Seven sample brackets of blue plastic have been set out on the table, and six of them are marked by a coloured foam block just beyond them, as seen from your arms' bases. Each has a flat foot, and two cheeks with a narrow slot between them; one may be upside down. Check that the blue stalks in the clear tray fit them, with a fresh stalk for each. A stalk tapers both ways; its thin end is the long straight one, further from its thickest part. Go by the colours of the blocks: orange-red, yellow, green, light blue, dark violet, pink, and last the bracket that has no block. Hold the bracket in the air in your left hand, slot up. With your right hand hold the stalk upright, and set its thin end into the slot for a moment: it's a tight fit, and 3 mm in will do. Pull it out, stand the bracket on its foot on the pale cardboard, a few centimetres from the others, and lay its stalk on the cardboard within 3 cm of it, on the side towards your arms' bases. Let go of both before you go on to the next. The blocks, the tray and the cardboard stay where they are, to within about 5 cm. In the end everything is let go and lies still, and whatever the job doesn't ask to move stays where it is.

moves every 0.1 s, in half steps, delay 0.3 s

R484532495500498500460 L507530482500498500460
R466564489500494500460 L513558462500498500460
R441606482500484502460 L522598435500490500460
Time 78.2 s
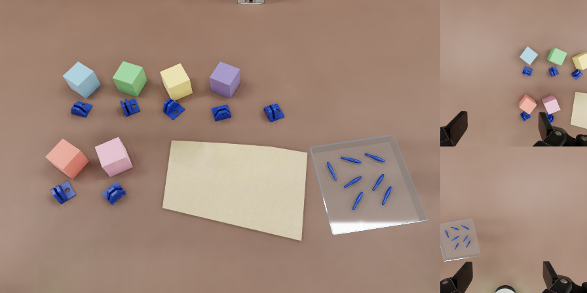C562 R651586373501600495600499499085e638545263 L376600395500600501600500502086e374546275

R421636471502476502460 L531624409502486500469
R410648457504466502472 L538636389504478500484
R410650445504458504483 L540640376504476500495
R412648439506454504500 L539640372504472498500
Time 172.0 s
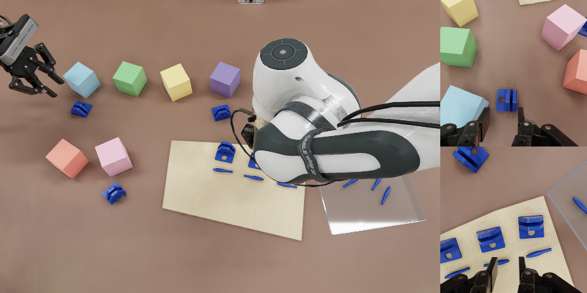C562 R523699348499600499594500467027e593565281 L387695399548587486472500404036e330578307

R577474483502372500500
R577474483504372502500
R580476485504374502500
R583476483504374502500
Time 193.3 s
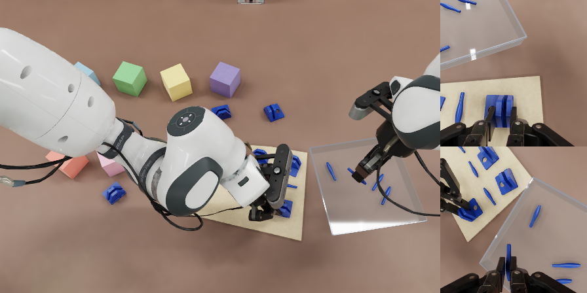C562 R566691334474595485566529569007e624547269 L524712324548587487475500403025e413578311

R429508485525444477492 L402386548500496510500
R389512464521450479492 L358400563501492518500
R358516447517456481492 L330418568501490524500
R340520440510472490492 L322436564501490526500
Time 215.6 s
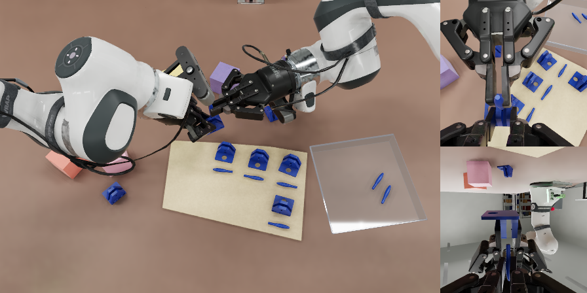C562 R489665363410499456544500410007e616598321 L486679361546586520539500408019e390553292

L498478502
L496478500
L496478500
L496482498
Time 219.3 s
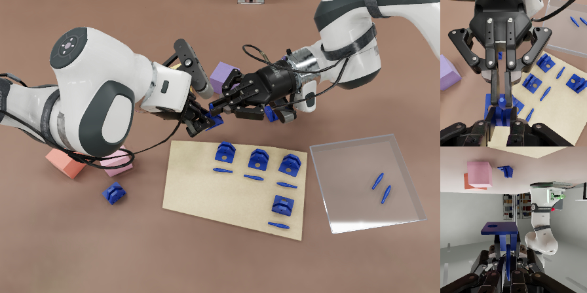C562 R489665363410499456544500410007e616598321 L486676361546587519540499408019e389552289

R530482507 L513542484504506502490
R565472516 L525548467506510504490
R606478492516498497492 L542548438506524508490
R637490467534498495492 L555546414504536510490
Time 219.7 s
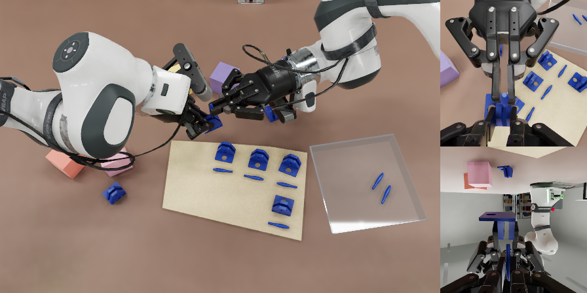C562 R489665363410499456544500410007e617596320 L486680361546587518540498409019e390554292

R648506429552496490492 L559538408504546512490
R648516401562494488492 L555532410504552512490
R642524385567490484492 L547530418504556512490
R638530379571488481492 L545530424502556510490
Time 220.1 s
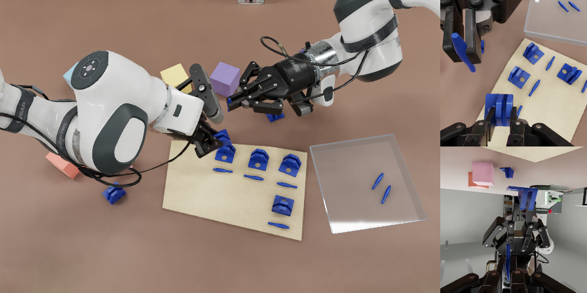C562 R503663363410503456544512411007e623587317 L493687350545588512527499404019e393556295

R636532381571486481492 L547538424500556508490
R638530383571484483492 L553546418500558506490
R636528389571480483492 L548574434500550504490
R634526395571476483492 L540598453500544502490
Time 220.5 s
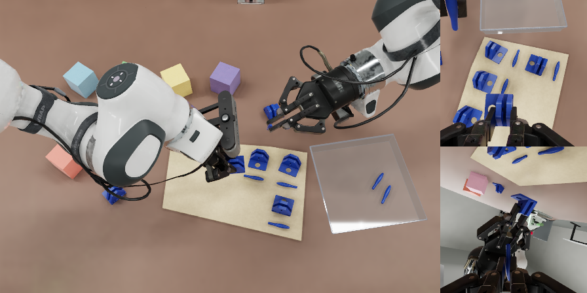C562 R522666348413522457548539421007e629569305 L499691338542591500500500400019e396559298

R617522410569472483492 L527602473500528502490
R599516424569470483492 L516596489500518500490
R566514452567468482492 L512572498502510500490
R537512475567466482492 L508548498504506500490
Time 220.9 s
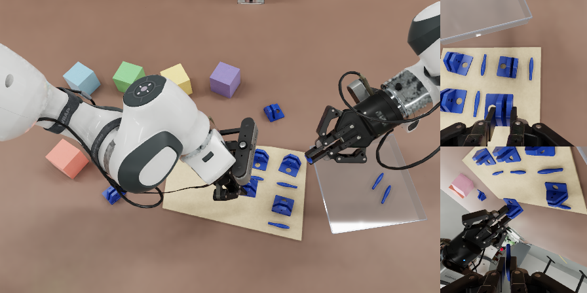C562 R541672332418541460558560444007e630555288 L504701330540591490479499402019e400565305

R516516489565462482492 L506528496506506500490
R500522494563458482492 L504516494508506500490
R496528496561454482492 L502510494508506500490
R496534498557452482492 L500508494508504502490
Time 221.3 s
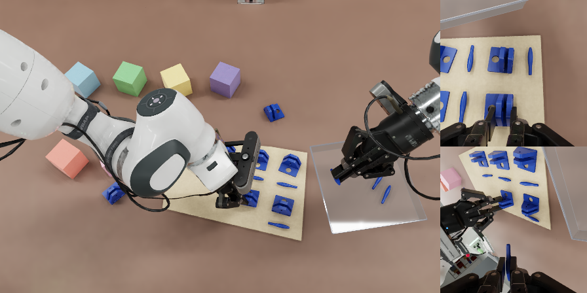C562 R550675327428560465569568475007e629549274 L505711330540591487477496403019e403571311

R496536500555450482492 L498508494508504502490
R496536502553448480492 L498508494508504502490
R494534504551446480492 L500506494506504500490
R492532504549446480492 L500504492506504500490
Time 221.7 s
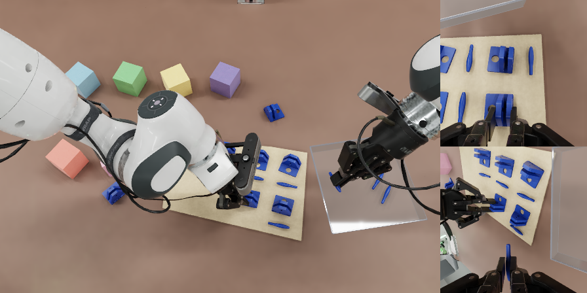C562 R550681326441575471576564511007e626547269 L505711330540591488477497403019e403572311

R490528504547444480492 L500504492506504500490
R488528504543442478492 L498506492506504502490
R486524505541440478492 L496506492504502502517
R482522505537440479492 L496504492502500502517
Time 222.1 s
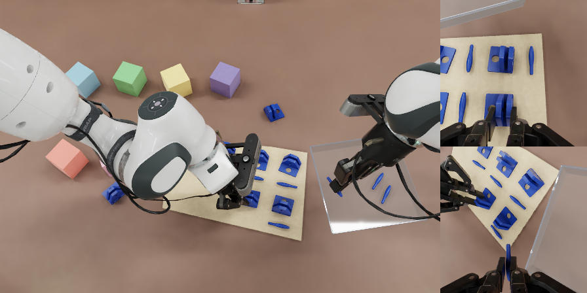C562 R552687326457588478575548545007e624547268 L506711330540591488475498403019e404572311

R478520505533440477492 L484472495500498502517
R476520505531442477492 L476438499498498502510
R444518500527444475492 L442410510498496502500
R416518497525444475492 L409392519498494504500
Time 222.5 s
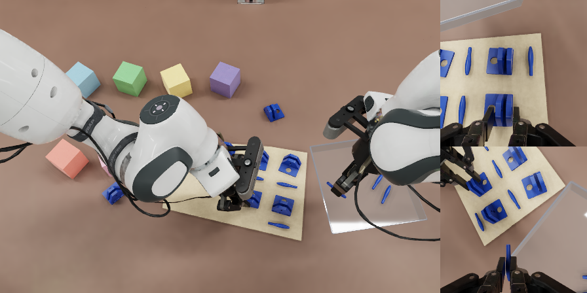C562 R554691326476596486561526575007e622547267 L506712329540591490474500403036e403571310

R372518491519448477492 L367400529498490508500
R337520486515452481492 L339418532500490510500
R319524485506470488492 L331438528500490512500
R311530487500486494492 L333450524500492512500
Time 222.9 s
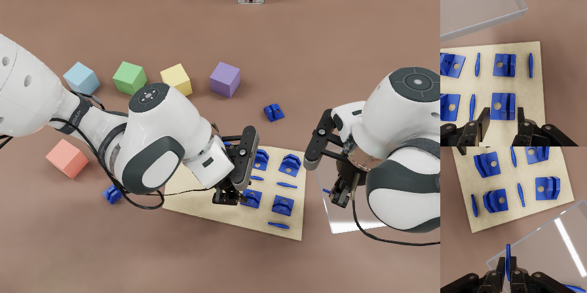C562 R550692324494600497538505593007e619549270 L501700333542590490477500403036e395566307

R314538493 L353458517500494510500
R318546497 L372464515502496510500
R352574509 L412476505502498508500
R385598522 L444486498500500508500
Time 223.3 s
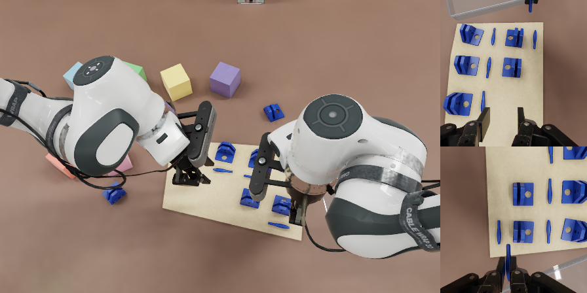C562 R527693319500600500525500597007e610555278 L480692339540591492482500402036e382557300

R425604527 L472492491500500506500
R451598528 L486494491
R463574523 L488494492
R467550517 L488494496
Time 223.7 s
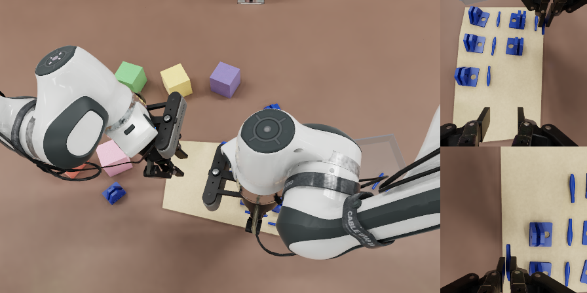C562 R511703318501600499524501597007e600564286 L470689341539592494484500401036e376553294

R468530513 L486494499
R470520509504502504492 L488494500
R472516507504502504492 L492496502
R474518507 L496498502
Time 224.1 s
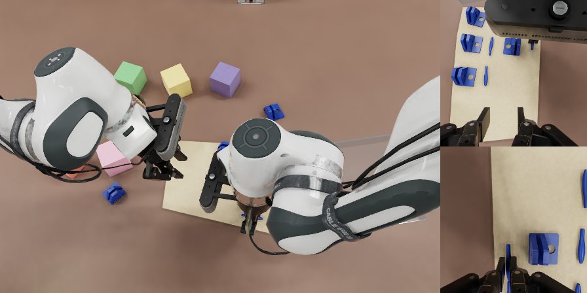C562 R511712320501600497525502597007e596570291 L470689339539592493484500401036e377552292

R476518507
R476518507
R476516505 L504502500
R474516505 L504502500
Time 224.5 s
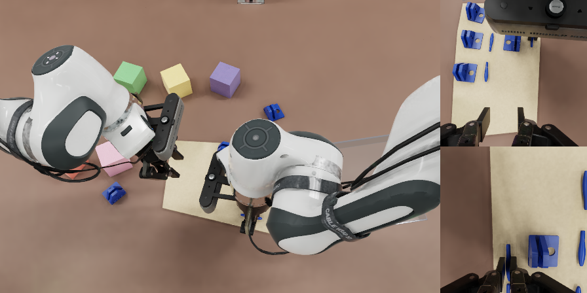C562 R511712320501600498524502597007e596571291 L468688340537593494484500401036e378551289

R476514503 L504502500
R480510505 L504502500
R486506505 L504502500
R494500504 L504502500
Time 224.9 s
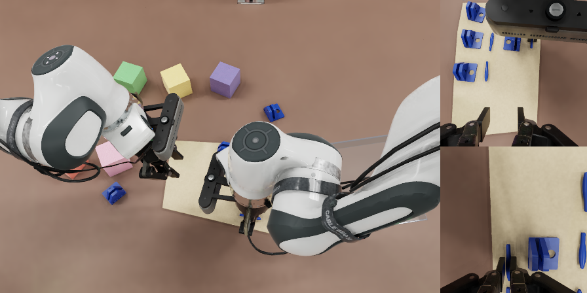C562 R509713320500600499525501597007e595572292 L468688340537593494484500401036e378551289

R500498504 L504500500
R504498502 L504500500
R504498500 L506500498
R504498498 L504500498
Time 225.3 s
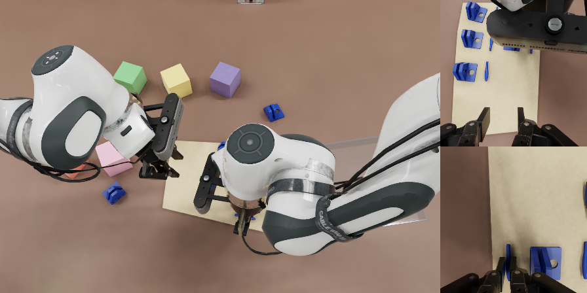C562 R507714321499600499525501597007e594574293 L468688340537593494484500401036e378551289

R504496498 L504500500
R504496498
R504498498
R504498498 L502498504
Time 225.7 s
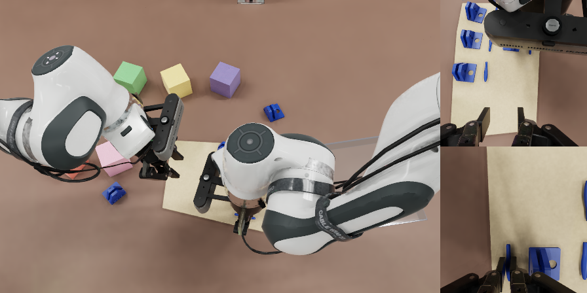C562 R507715321499600499525501597007e594574293 L469689339537593493483500401036e378551290

R504498498 L502498504
R504498498 L502498504
R504498498 L502498504
R504498498 L502498504
R504498498 L502498504
R504498498
R504498498
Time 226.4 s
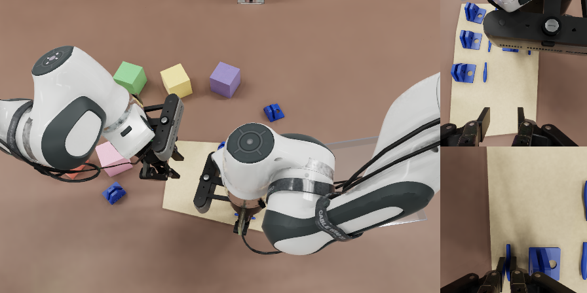C562 R507715321499600499525501597007e594574293 L469689339537592493484500401036e377551290

R504498498
R504498498
R504498498
R504498498
R504498498500500498514
R504498498500500498512
R504498498500500498512
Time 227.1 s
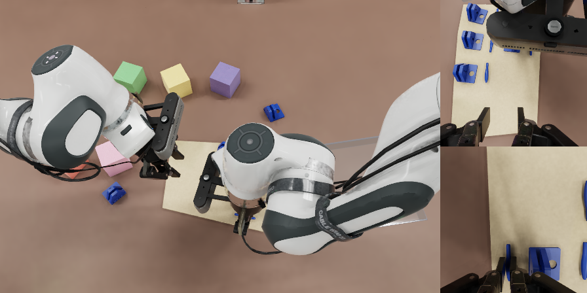C562 R507715321499600499525501597007e594574293 L469688340538592494484500401036e377551290

hold
hold
hold
hold
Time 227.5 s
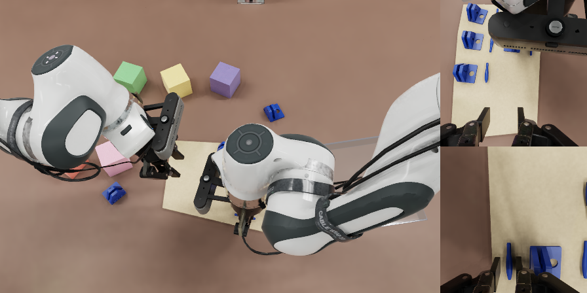C562 R508715321500600499525501597019e594574293 L469688340538592494484500401036e377551290

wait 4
R500490500 L472500495498498502505
R500484500 L446500488498494504505
R500472498 L415500483492476512505
R498462494 L391506478489460524500
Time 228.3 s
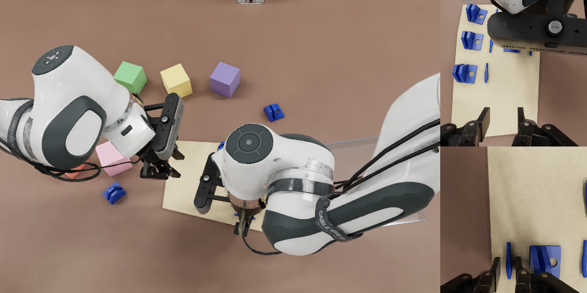C562 R508714321500600499525501597019e594573292 L469688340538592494484500401036e376551289

R498448488 L373516477485442539500
R495436482 L363528475484426549500
R497422478 L359536473484416555500e498482436
R499412476 L361538473486408555500e488488452
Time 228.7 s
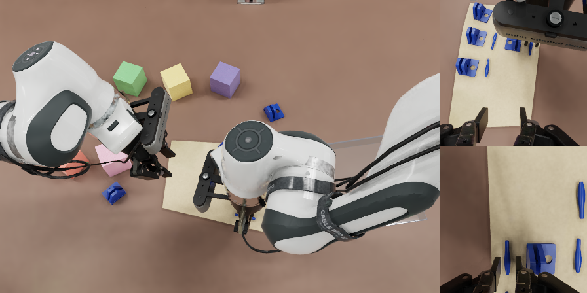C562 R507710321501600501525499597019e595571291 L462684339538592494496495400041e373549284

R534434493496496502500 L363538473490406550500
R568458510496490502500 L367538473492404546500
R615482528494470502500 L377544470495418538500
R644496541492454504500 L391548470497436528500
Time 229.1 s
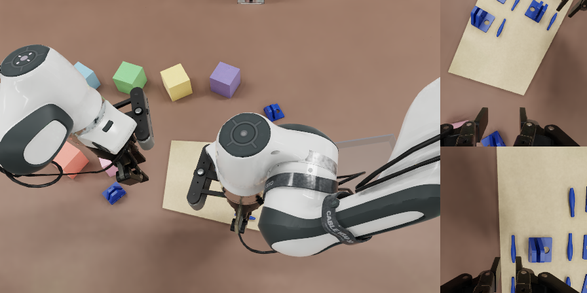C562 R507698319501600502526498597019e599565287 L446687336518598498534492406041e371546276

R658498546492438506500 L413548471499460516500
R662494546494428506500 L429546475498478510500
R658490544496418506500 L453534480498490506500
R654486542498414506500 L471524485500494504500
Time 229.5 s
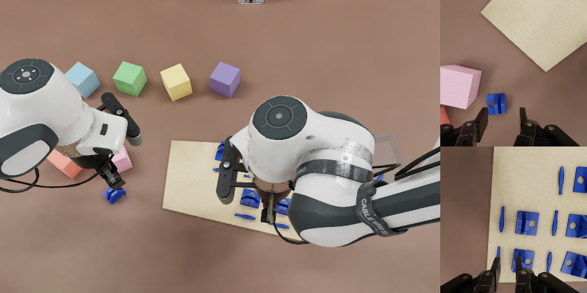C562 R526697325503600500507500600019e608559284 L431692334502600500565499424041e370546273

R650482543500412508500 L484518491
R648482545500412508500 L486516493
R646486547502416508500 L486516493
R644490549502422506500 L486516493
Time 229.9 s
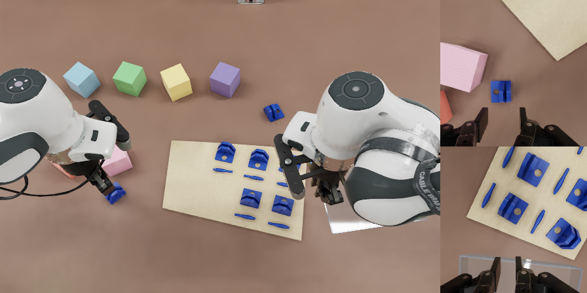C562 R552697333503600498465503594019e619553280 L427694333501600499567499426041e369546273

R622502546502436506500 L488514492
R600512540502450506500 L490512496
R565518534504466508500 L494510500
R541520531504478508500 L496506502
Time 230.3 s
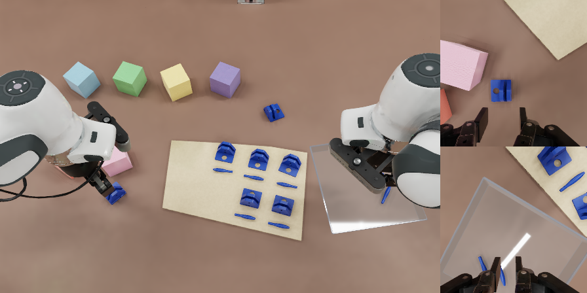C562 R577698340503600498432504573019e626549275 L426695332501600500568499427041e369546273

R517512525504486508500 L500504504
R499506522504490506500
R489502520502492506500 L502498504
R485502521502492506500 L502498504
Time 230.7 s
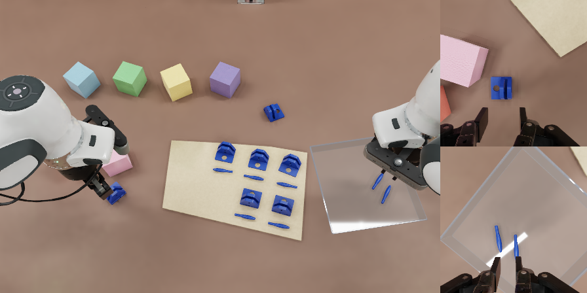C562 R588701342503600498424503565019e629549275 L425696331500600500569500427041e370545273

R485502521502494506500 L502496504
R485502521502494506500 L502496504
R487502518502494506500 L502496504
R489502516500496506500 L502496504
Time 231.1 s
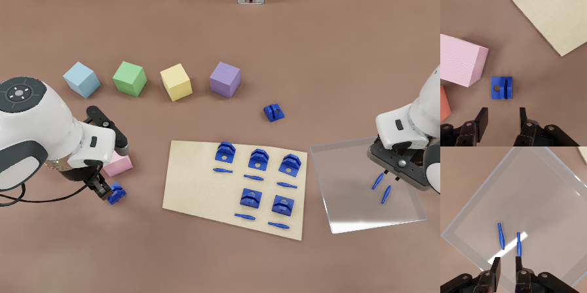C562 R588701342503600499423503564019e629549275 L425697331500600500568500427041e371545273

R492504512 L502496502
R494506508
R494506504
R494504500
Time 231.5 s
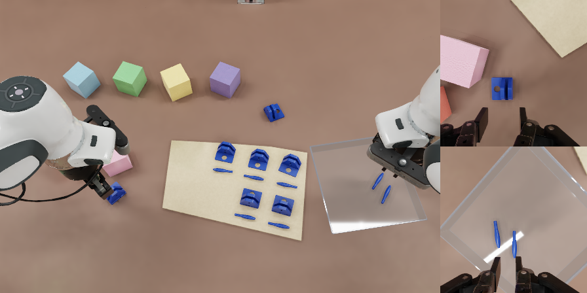C562 R587700344501600500421501561019e629549276 L426696332500600500568500427041e371545273

R496500498
hold
R500496498
R500496498
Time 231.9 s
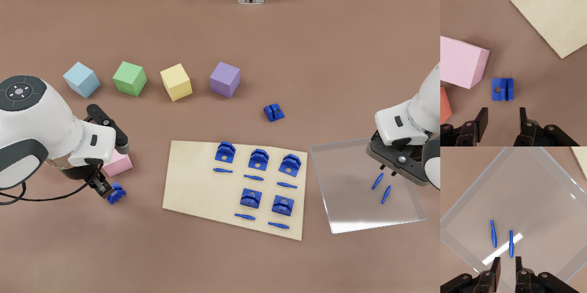C562 R586701345500600499421500562019e630550278 L426696332500600501568500427041e371545273

R500496498
R500496498
R500496498
R500496498
R500496498
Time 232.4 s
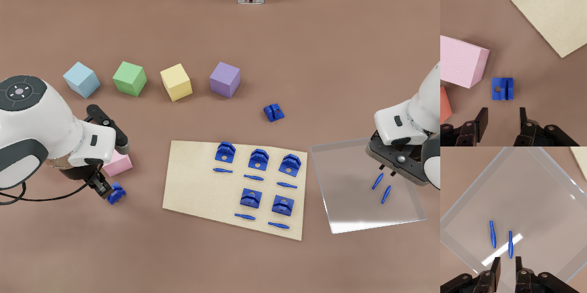C562 R586701345500600499421500562019e630550278 L425696332500600500568500427041e371545273

R502496498
R502496498
R502496498
R502496498
R502496498
R504496500
R504496500
R500522498 L500522496
R496548498502500496500 L496544492498498498500
R494548498 L496544494
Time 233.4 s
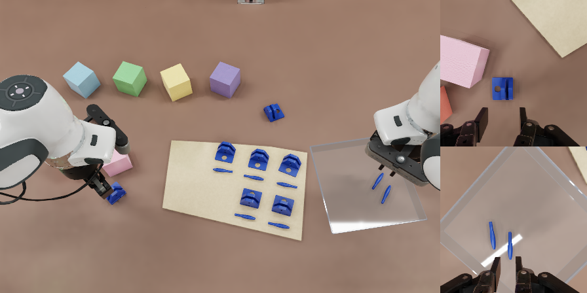C562 R586701345499600499421500562019e630550278 L425696332500600500568500427041e371546273

R490562494 L490562496
R488566494 L486568501
R490564496 L484568505504500504500
R490558500 L478566509506500506500
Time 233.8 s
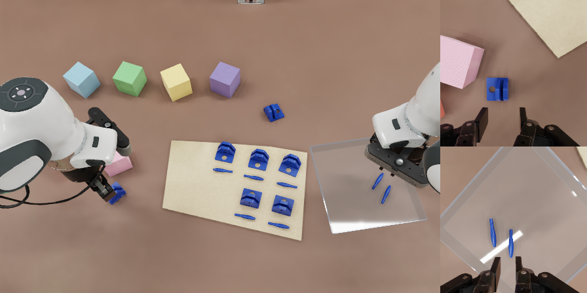C562 R587703345502600501421501561019e630551280 L427699330502600498570497428041e375546274

R490550502 L478560513508502508500
R488542504 L479552515508502508500
R488536504 L479538519508502508500
R488534502 L477534523506502506500
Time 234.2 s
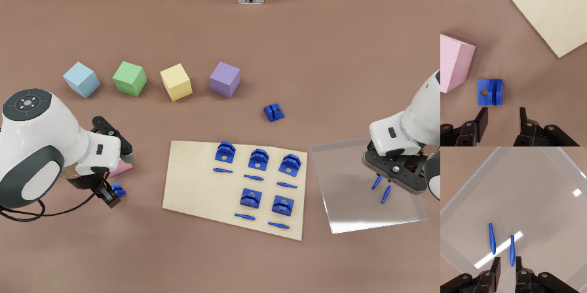C562 R587708344501600501421501561019e630553284 L428706328503600496570495429041e386547275

R490534502 L477530525506500504500
R490534502 L477526525506500504500
R492536500 L475528523506500504500
R492536500 L475528521506500504500
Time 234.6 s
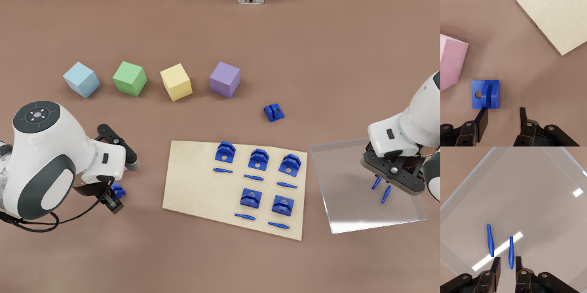C562 R586710344501600501421501561019e630554286 L428710328502600497570496428041e394549275

R492538500 L475524521506500504500
R492538500 L475522521506500506500
R492536500 L477518521506500506500e536514505
R492532500 L477516523506500504500
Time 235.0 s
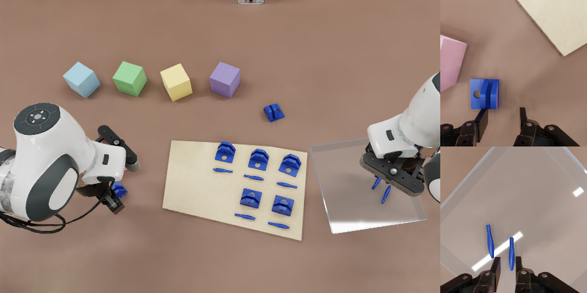C562 R586710344501600501421501561019e630554286 L428711328502600497570496428041e396549276

R492530502 L479516521506500504500
R490530502 L477516521506500506500
R492528500 L481514517504500506500
R492522498 L486510513
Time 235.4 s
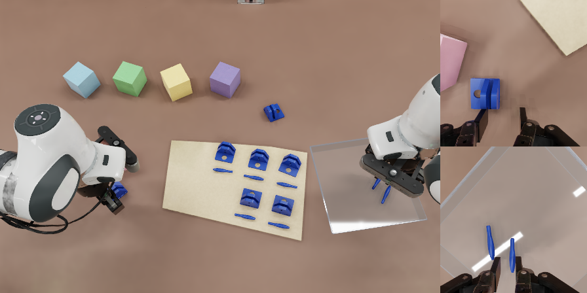C562 R587711344501600501421501561019e630555288 L427712328503600498570496428041e398550276

R496514498 L494506508
R498504500
hold
R502502496 L502496496
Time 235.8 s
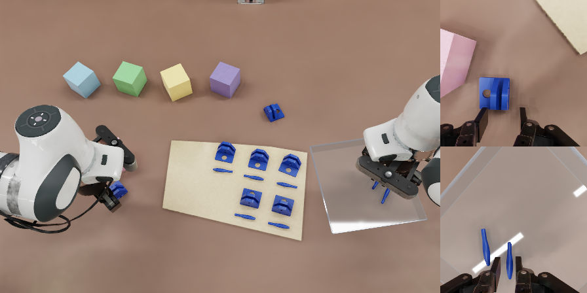C562 R585715344501600500421501562019e630557291 L425714331500600500570500428041e401551277

R502502496 L502496496
R502502496 L502496496
R502502496 L502496496
R502502496 L502496496
R502502496 L502496496
R502502496 L502496496
R502502496 L502496496
R502502496 L502496496
R502502496 L502496496
R502502496 L502496496
R502502496 L500498494
R502502496 L498500494
R502502496 L496500494
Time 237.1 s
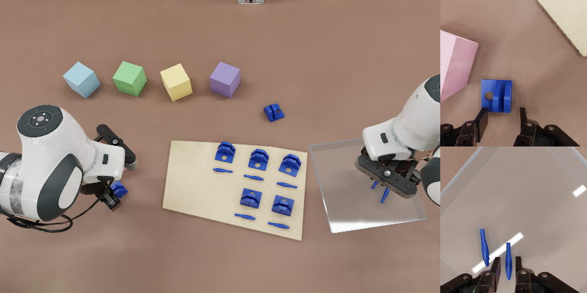C562 R585715344501600500421501562019e630557291 L425714331500600500570500428041e402551277

R502502496 L496502494
R502502496 L496500494
R502502496 L498500496
R502502496
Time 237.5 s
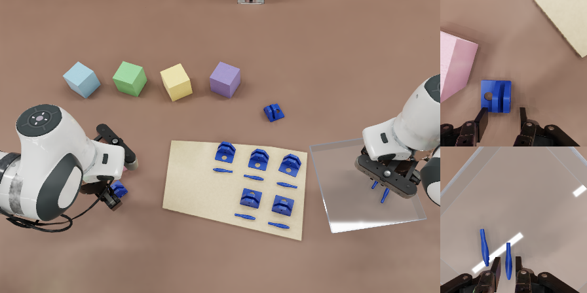C562 R585715344501600500421501562019e630557291 L425713331500600500570500428041e401551277

R502502496
R502502496
R502502496500500500480 L500500500500502500460
R502502496500500500480 L500500500500502500460
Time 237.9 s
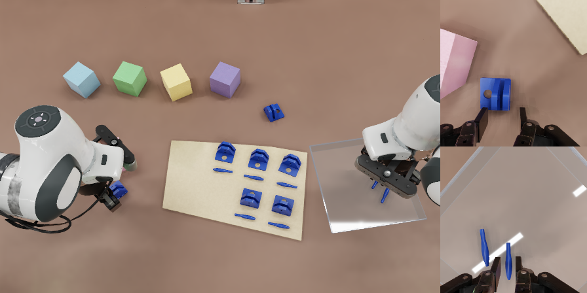C562 R585715344501600500421501562019e630557291 L425713330500600500570500429041e401551276

R502502496500500500480 L500500500500502500460
R504502494498500500492 L500500500500502500475
R504502494498500500492 L500502500500502500483
R504502494498500500492 L500502500500502500483
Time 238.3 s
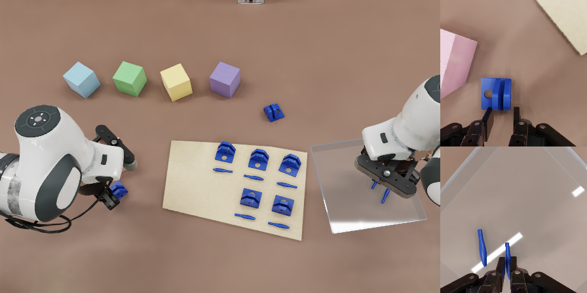C562 R585715345501600501421500562008e629557291 L425713330500600500570499429018e401551276

R504502494 L500502500500500500483
R504502494
R504502494
R504502494
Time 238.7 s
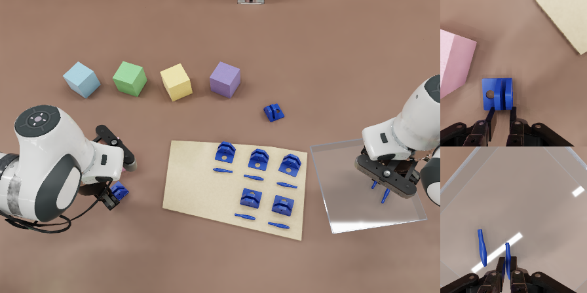C562 R585715345501600501421500562008e630557291 L425713330500600499569499428018e400551276

R504502496
R504476494 L500490502
R504448494 L500478502
R506412494498516500492 L500456502
R510376498500528498492 L502438498
R518340503502554498492 L508418490
R524320501502574496492 L513404484498496492490
R512320500490592506492 L528398489498500488490e290488498
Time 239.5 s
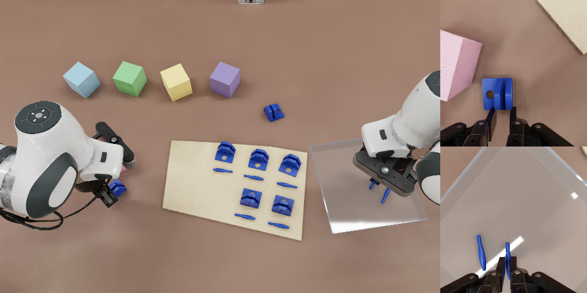C562 R582710344497600497427500568008e630554286 L423710333497600501568503427018e394549276

R496328500481606519492 L538394501499502486490e314500491
R462360509469612527492 L557410522499506486490
R437392520459614532492 L567430538502508490490
R415426527447614532492 L578460553506512494490
